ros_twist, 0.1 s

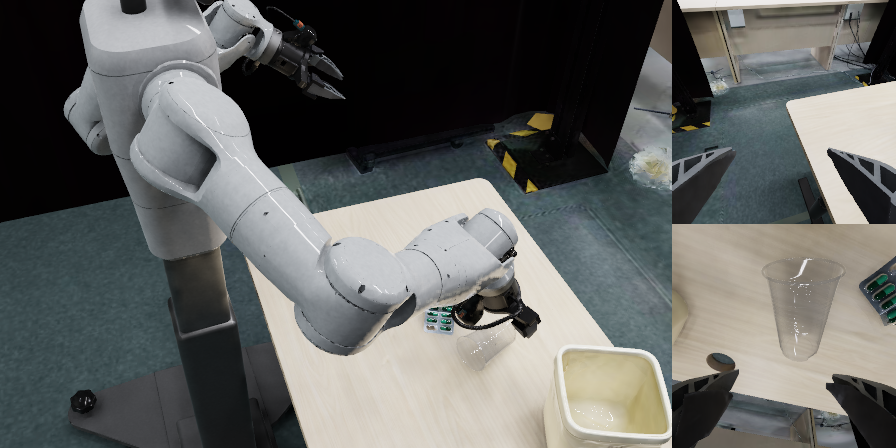R 490 -274 104, 41 10 -91, -29 96 -2, 79. L 360 298 254, 79 -23 -56, -28 -96 0, 79. Camera -54 -961 1083, 23 70 -68, 95 -31 0

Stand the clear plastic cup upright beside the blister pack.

right_twist: {linear: {x: -0.102, y: 0.025, z: -0.055}, angular: {x: 0.06, y: 0.25, z: 0.21}}
right_gripper: {position: 0.079}
left_twist: {linear: {x: 0.000, y: 0.000, z: 0.000}, angular: {x: 0.00, y: 0.00, z: 0.00}}
left_gripper: {position: 0.079}
